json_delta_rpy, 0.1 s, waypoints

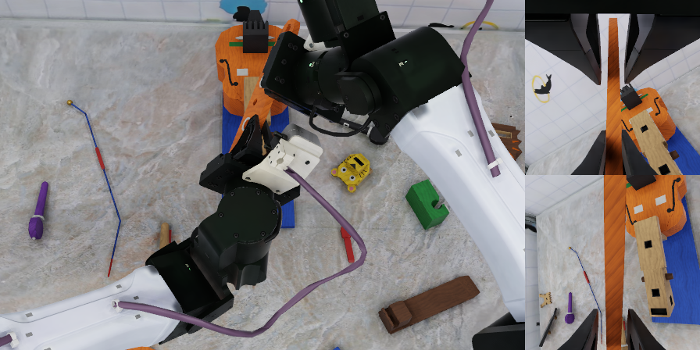R 425 -18 281, 51 42 -75, -9 -84 -54, 20. L 377 4 254, 99 -8 -6, -10 -84 -54, 9. Camera 1 8 841, 47 -2 -88, 1 -100 2

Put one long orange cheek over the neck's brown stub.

{"right": {"position": {"x": 0.2, "y": -2.3, "z": 2.0}, "rotation": {"roll": 0.6, "pitch": 0.2, "yaw": 0.2}}, "left": {"position": {"x": -2.5, "y": -4.3, "z": 3.5}, "rotation": {"roll": -0.3, "pitch": -1.0, "yaw": -1.1}, "grip": 0.00}}
